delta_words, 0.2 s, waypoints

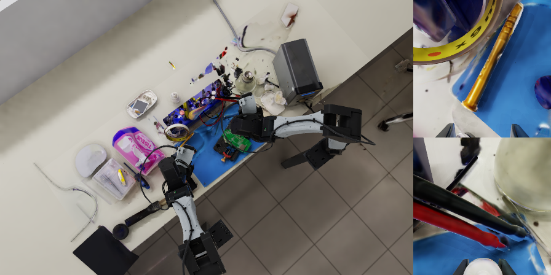R 140 1328 345, -25 68 69, 93 -2 36, 17. L -103 1323 151, 0 75 66, 95 21 -24, 32. Camera 1373, 0 99 17, 100 0 0

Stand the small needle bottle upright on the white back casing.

R up 1 tipleft 1 close 6 L left 1 up 1 tipaway 0 close 1
